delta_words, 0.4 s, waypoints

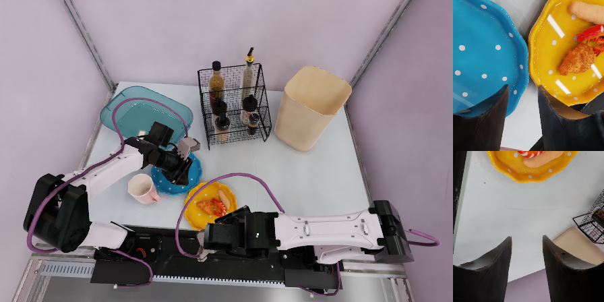R 63 718 201, -19 87 46, -38 -50 78, 32. L -132 782 351, 56 82 11, 59 -31 -74, 30. Camera 864, 2 86 51, 100 -2 0

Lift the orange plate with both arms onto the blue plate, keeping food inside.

R left 26 down 50 near 28 tipaway 2 ccw 7 tipright 7 close 1 L right 9 down 15 near 5 tipnear 2 tipright 1 close 1
